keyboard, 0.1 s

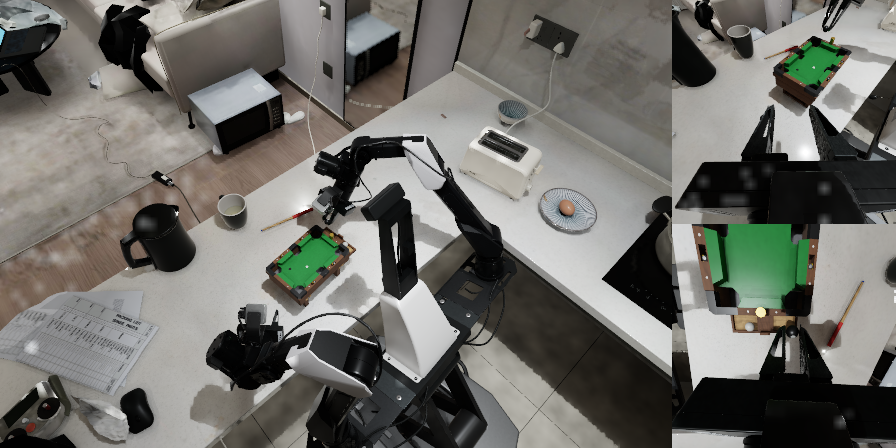R -22 1003 741, -36 90 -24, -72 -11 69, 16. L -169 965 427, 5 41 91, 100 -1 -5, 42. Camera 1154, 0 81 58, 100 0 0

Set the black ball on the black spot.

R> a9 r3 s11 k2 e3 j2 x15 L> x1
